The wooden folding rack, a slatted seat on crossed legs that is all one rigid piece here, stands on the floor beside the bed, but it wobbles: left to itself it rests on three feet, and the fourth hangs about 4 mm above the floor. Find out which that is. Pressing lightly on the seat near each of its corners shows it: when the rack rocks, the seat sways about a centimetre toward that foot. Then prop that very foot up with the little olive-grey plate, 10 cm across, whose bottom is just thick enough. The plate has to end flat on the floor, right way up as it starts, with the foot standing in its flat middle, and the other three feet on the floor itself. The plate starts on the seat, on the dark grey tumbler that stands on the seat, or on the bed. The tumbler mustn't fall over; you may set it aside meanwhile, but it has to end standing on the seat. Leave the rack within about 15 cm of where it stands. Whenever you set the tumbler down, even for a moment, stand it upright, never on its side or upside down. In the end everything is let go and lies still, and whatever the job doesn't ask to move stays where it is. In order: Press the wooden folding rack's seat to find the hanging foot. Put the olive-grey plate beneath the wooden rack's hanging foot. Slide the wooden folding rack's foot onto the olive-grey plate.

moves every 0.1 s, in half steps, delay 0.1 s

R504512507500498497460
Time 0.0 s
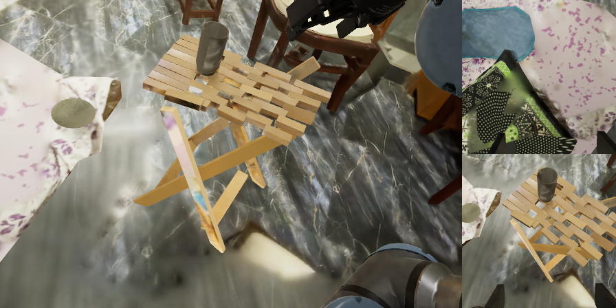C549 R548573374483588544593499538088 L378574302480588543591501541087

R507524513500496492460
R517562530501492480460
R526596549503488470490
R538634568505482458460
R546664583506478448460
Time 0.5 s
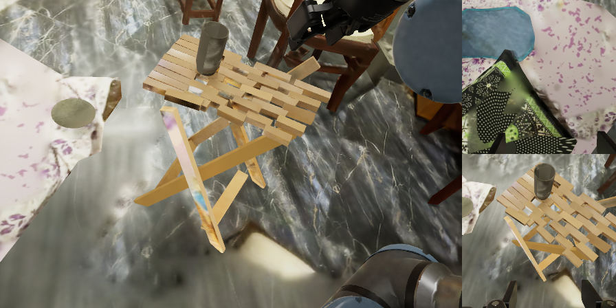C549 R550579377488589544591493540059 L378574302480588543591501541087

R553684593507474442460
R557694597505472438460
R558700599505472435460
R561702599505472435466
R561702599505472435480
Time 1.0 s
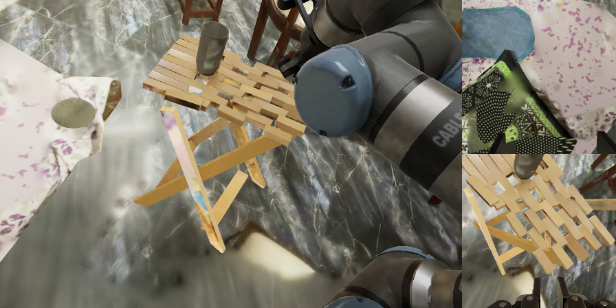C549 R557606391508588547579466551015 L378574302480588543591501541087

R563702600505472435490
R560696594507472437494
R556690587505474438500
R547670568505480452500
R536650551503484465500
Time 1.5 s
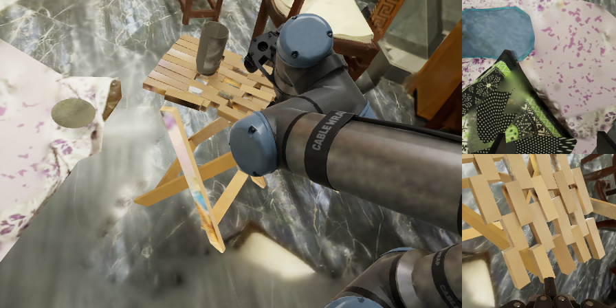C549 R565636407529580553555441559000 L378574302480588543591501541087

R526622531501490477500
R516598518502494487500
R510566507500498494500
R506542503
R504522502
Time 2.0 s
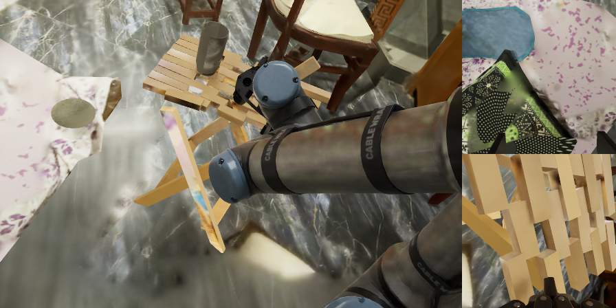C549 R569653412535576555544435561000 L378574302480588543591501541087

R503512500
R503506500
R501504499
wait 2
R501510499
R501518499
R503520497
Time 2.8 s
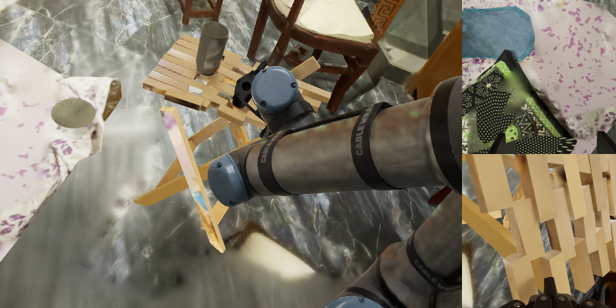C549 R569655412536576555544435561000 L378574302480588543591501541087

R503522494
R505518490
R505514487
R505510487
R503508486
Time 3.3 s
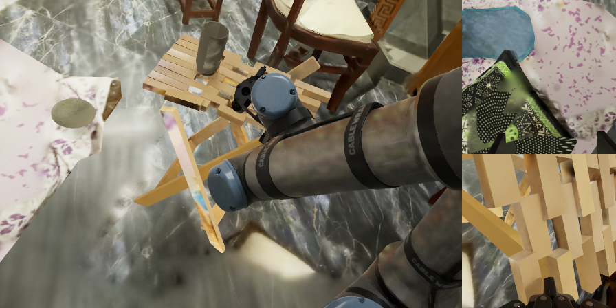C549 R570658411536576555544435561000 L378574302480588543591501541087

R503506486
R503506486
R503504486
R503504486
R502504490
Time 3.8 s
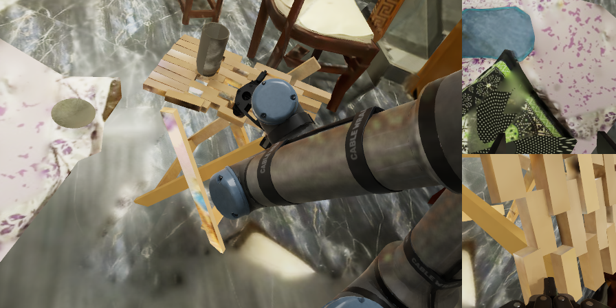C549 R570659409536576555544435561000 L378574302480588543591501541087

R502502493
R502502496
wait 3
R499498501
R497496506
R497490511
R494482517
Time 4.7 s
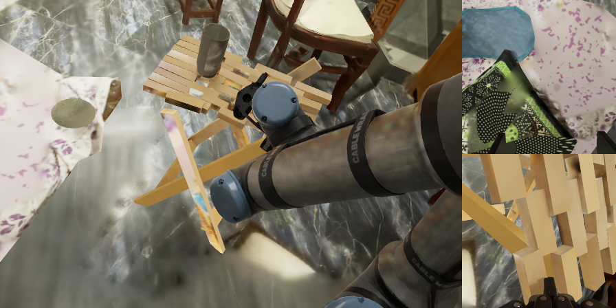C549 R571659408536576555544435561000 L378574302480588543591501541087

R484460518501498499514
R474438516501496499514
R425448501506482497514
R379464487510468496514
R333486472513454493508
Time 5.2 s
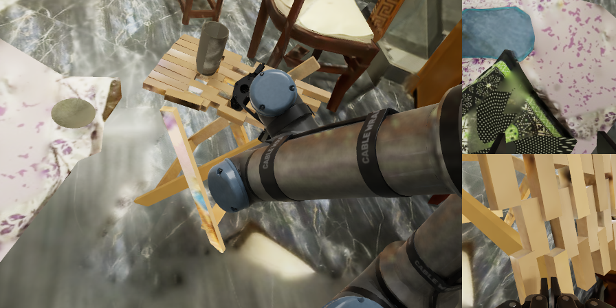C549 R567654410535575556542434562011 L378574302480588543591501541087

R303504461517446492500
R285514456519442491500
R277522453519440491500
R274526453519438491500
R273530454519438491500
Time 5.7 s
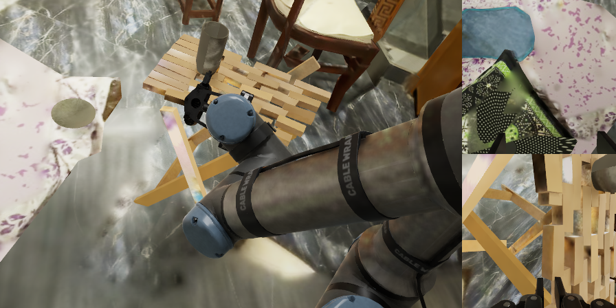C549 R538654405520569570522427565015 L378574302480588543591501541087

R271534458517440492500
R269538463514444495500
R266542468514448498500
R263544474511450500500
R265548478511452500500
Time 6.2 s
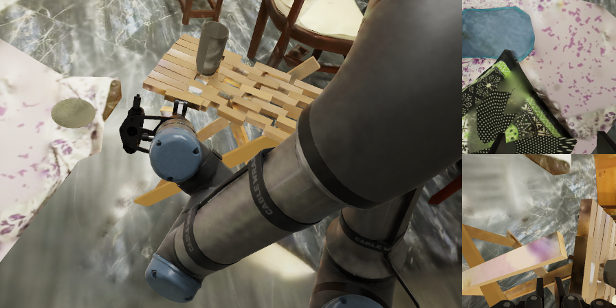C549 R503659399500562579500421562015 L378574302480588543591501541087

R266552482510452502500
R268554485510454502500
R273556490510454502500
R307556504507462502500
R341556516507470502500
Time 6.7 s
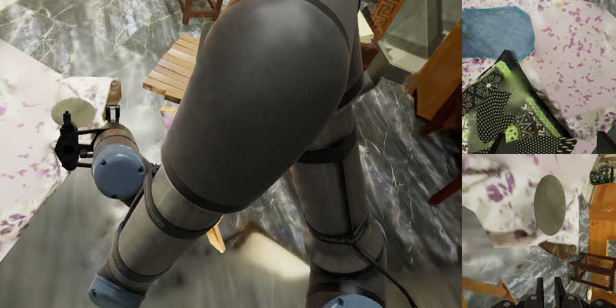C549 R468667397480558579486418556015 L378574302480588543591501541087

R387550528504480502500
R424544535503488500500
R455532531
R475520523
R488512514
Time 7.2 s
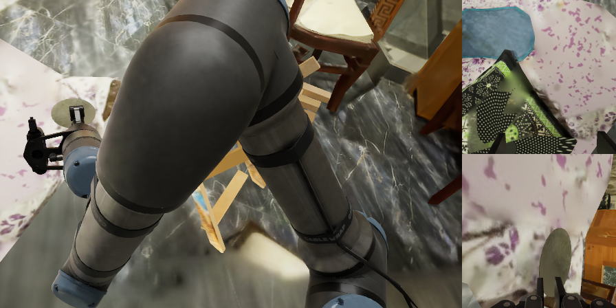C549 R451674400471556578481417552015 L378574302480588543591501541087

R494506508
R498504504
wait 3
R500506503
R498510504
R497516506
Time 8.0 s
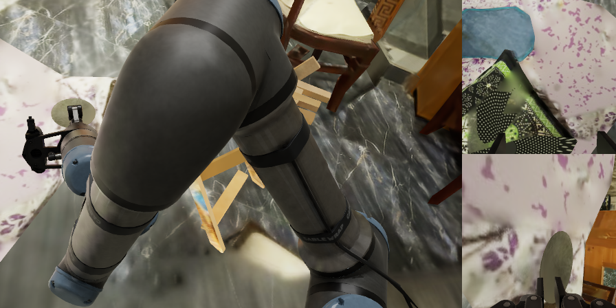C549 R450675402471556578480417552015 L378574302480588543591501541087

R495520507
R497520508
R495520510
R495516515
R494510520
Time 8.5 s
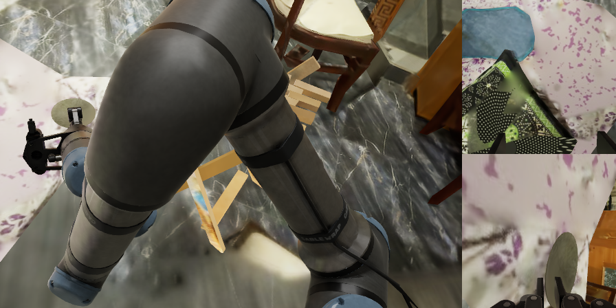C549 R450678403471556578480417552015 L378574302480588543591501541087

R492506524
R491504525
R492502518
R495502513
R498500507500500500486
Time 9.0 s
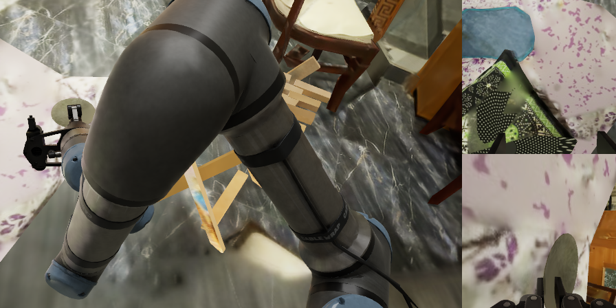C549 R449679406471556578480417552015 L378574302480588543591501541087

R498500504500500500486
R500500503500500500486
hold
R500500500500500500492
hold
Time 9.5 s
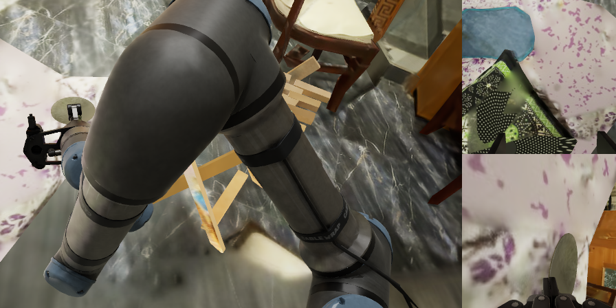C549 R448679407471556578480417552003 L378574302480588543591501541087

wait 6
R503486494
R505472487
R506456483
R506442480
R505452485
R503464489
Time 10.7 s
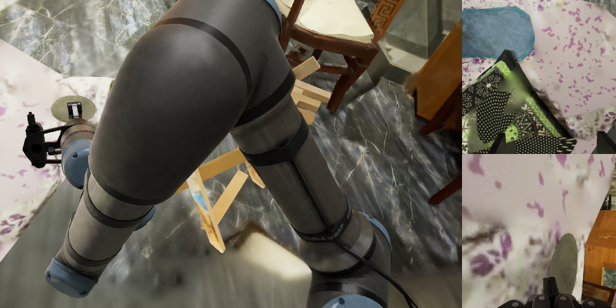C549 R449675405471556578480417552003 L378574302480588543591501541087

R500476494
R499486496
R499490499
R497496500
hold
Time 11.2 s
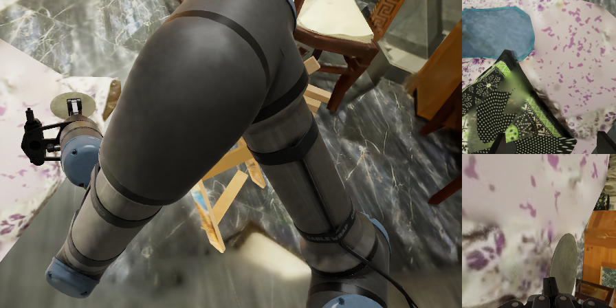C549 R450672404471556578480417552003 L378574302480588543591501541087

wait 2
R510496496500498500498
R523492490497496500498
R559486475496490498498
R591480460494484497498
R635478443490476495498
R668476429489470494498
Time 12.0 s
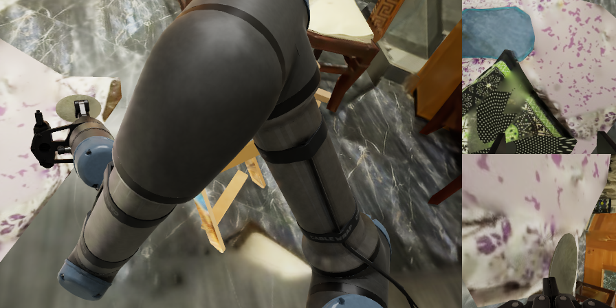C549 R455670401468557576478418553003 L378574302480588543591501541087

R694486419485466492498
R710494412483464491498
R717512414482464489498
R721528415481464488498
R721550424479466486498
